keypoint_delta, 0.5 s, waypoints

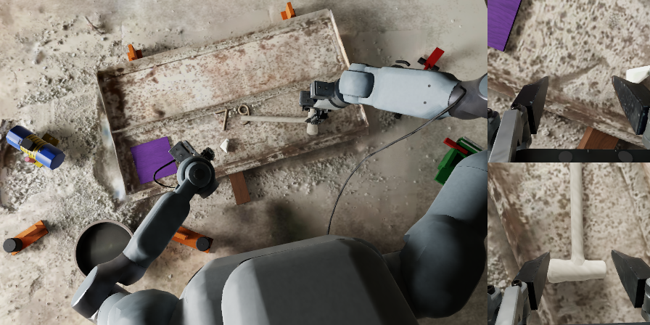R 203 1172 357, -28 96 5, 3 -5 100, 60. L -142 1214 211, -8 95 30, 74 -15 66, 59. Camera 1331, 0 99 16, 100 0 0

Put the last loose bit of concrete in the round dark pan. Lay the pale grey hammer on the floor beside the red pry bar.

R501500501499501496500500505 L555498518500497510495500502
